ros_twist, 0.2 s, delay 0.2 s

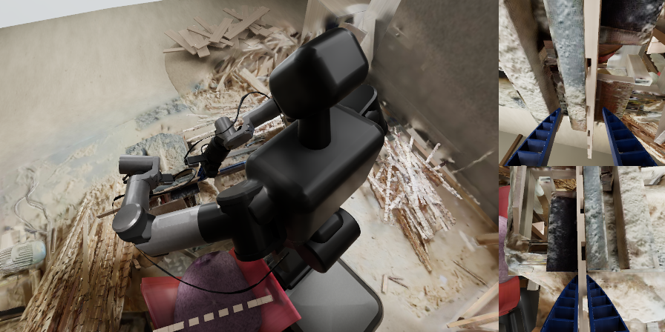R 392 150 52, 18 54 -82, 95 -32 0, 9. L 476 372 72, 25 19 -95, -93 31 -19, 56. Camera -149 340 1017, 39 -35 -85, -67 -74 0

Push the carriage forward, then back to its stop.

right_twist: {linear: {x: 0.000, y: 0.000, z: 0.000}, angular: {x: 0.00, y: 0.00, z: 0.00}}
right_gripper: {position: 0.000}
left_twist: {linear: {x: 0.008, y: -0.007, z: -0.022}, angular: {x: 0.00, y: -0.01, z: -0.04}}
left_gripper: {position: 0.047}
